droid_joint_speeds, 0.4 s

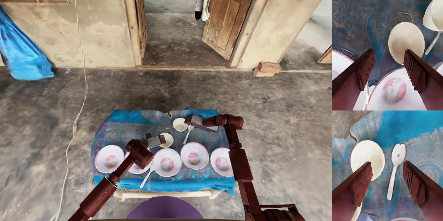R joints 122 -95 -89 -68 9 66 13, 614 -167 97, 46 23 -86, -17 -93 -34, 41. L joints 73 106 -54 -78 12 66 -52, 496 55 93, 45 -24 -86, 15 -93 34, 40. Base. Camera 105 -1 904, 61 -1 -79, 0 -100 1

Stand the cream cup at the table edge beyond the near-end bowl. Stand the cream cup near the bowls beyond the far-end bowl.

[0.04, -0.02, -0.02, 0.12, -0.02, -0.08, 0.02, 0.57, -0.09, -0.06, 0.10, 0.11, -0.09, -0.07, -0.14, 0.57, 0.000, 0.000, 0.000]
